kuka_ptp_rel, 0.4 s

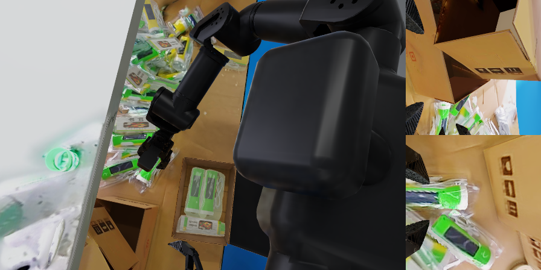R joints -49 -20 94 -82 -36 38 0, 387 46 68, 26 41 -87, 96 -22 19, 57. L joints 73 23 18 -139 25 9 -2, 224 301 260, 80 -13 -58, -14 -99 2, 95. Camera 156 101 1065, 7 -22 -97, -94 -33 0

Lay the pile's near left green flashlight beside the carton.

R: PTP_REL {A1 1.07, A2 2.19, A3 0.58, A4 5.01, A5 1.18, A6 -2.87, A7 0.86}
R: GRIP(57.5)
